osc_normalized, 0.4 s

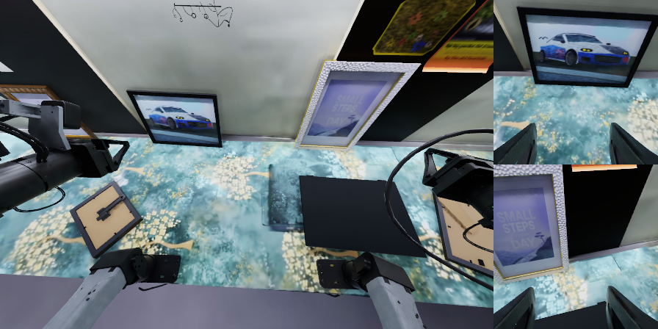R 222 -383 305, 90 -26 -36, -27 -96 2, 59. L 261 321 274, 83 -4 -56, -2 -100 4, 59. Camera 64 1 553, 48 2 -88, 2 -100 -1

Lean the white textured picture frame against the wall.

[0.000, 0.000, 0.000, 0.000, 0.000, -0.005, -0.23, -0.087, 0.083, 0.042, 0.036, 0.003, 0.089, -0.21]
